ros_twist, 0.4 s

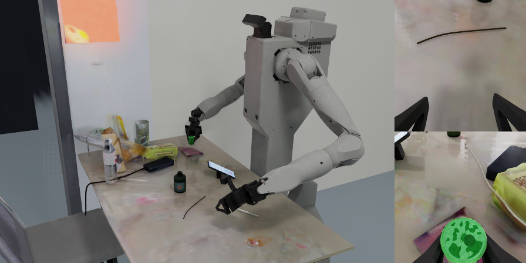R 340 -352 82, 44 79 -42, 87 -49 0, 37. L 470 411 89, 34 -72 -61, -88 -47 6, 65. Camera 1059 1694 926, -33 -88 -34, -94 35 0

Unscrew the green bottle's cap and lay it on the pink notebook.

right_twist: {linear: {x: -0.002, y: 0.000, z: -0.001}, angular: {x: 0.00, y: 0.00, z: 0.00}}
right_gripper: {position: 0.000}
left_twist: {linear: {x: -0.078, y: 0.262, z: 0.019}, angular: {x: 0.50, y: 0.22, z: 0.29}}
left_gripper: {position: 0.058}
